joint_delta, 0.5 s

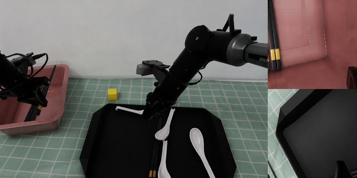R joints 23 122 -98 33 68 -35, 362 -13 132, -11 49 -86, 70 -58 -42, 30. L joints 12 111 -88 -22 63 15, 419 305 121, 18 -30 -94, 4 -95 32, 5. Camera 8 30 529, 75 0 -66, -1 -100 -1

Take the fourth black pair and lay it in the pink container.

R509508476437510396505 L519583442587477481495
